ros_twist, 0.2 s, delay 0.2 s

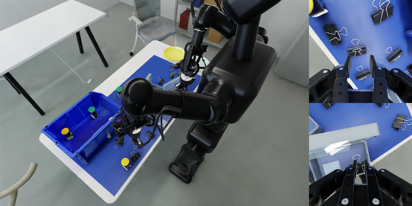R 247 -123 98, 13 -26 -96, -51 -84 17, 19. L 273 345 92, 11 -4 -99, 90 -42 11, 38. Camera -49 608 957, 35 -48 -80, -81 -59 0

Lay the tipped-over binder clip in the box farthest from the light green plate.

right_twist: {linear: {x: -0.018, y: -0.009, z: -0.098}, angular: {x: 0.00, y: -0.01, z: 0.00}}
right_gripper: {position: 0.012}
left_twist: {linear: {x: -0.015, y: -0.002, z: -0.124}, angular: {x: 0.00, y: 0.03, z: 0.20}}
left_gripper: {position: 0.038}
